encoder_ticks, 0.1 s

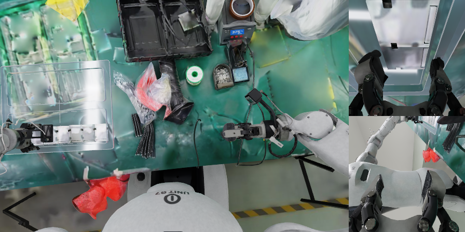R joints 33 -13 -65 -111 69 -34 55, 253 -153 267, -9 99 -14, 2 -14 -99, 74. L joints 43 -4 -4 -81 92 -42 6, 228 583 21, -1 -1 -100, -100 -5 1, 79. Camera 287 -13 977, 3 2 -100, -1 -100 -2
2425,1903,1314,790,2833,1664,2677,74,2539,2000,2005,1126,3094,1570,2121,79

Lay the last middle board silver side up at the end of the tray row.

2425,1903,1314,790,2833,1664,2677,75,2519,2046,1988,1087,3102,1539,2155,79
